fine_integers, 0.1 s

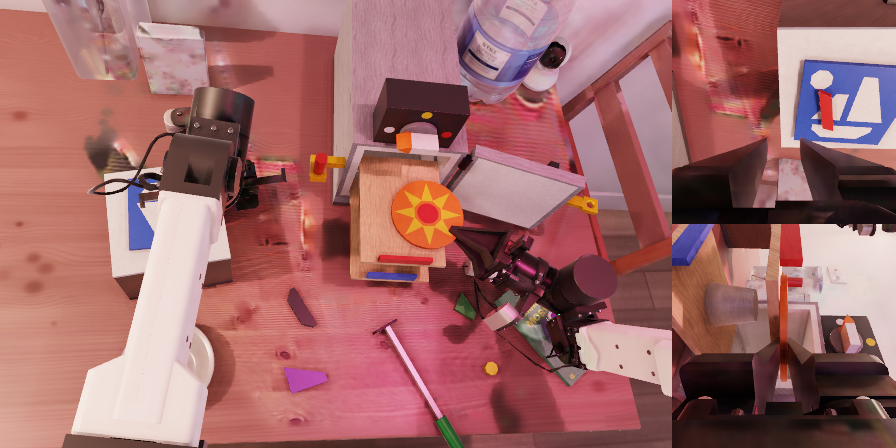R 430 -101 144, 56 83 0, -2 1 100, 6. L 468 241 187, 36 3 -93, -15 99 -3, 26. Camera 147 201 847, 38 -16 -91, -6 -99 15
43039,-10079,14423,5525,18869,18712,591,46822,24078,18693,-2162,27606,17,2624

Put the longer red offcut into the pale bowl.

43041,-10079,14425,5518,18857,18719,0,46703,27599,18133,-3398,28089,307,2700
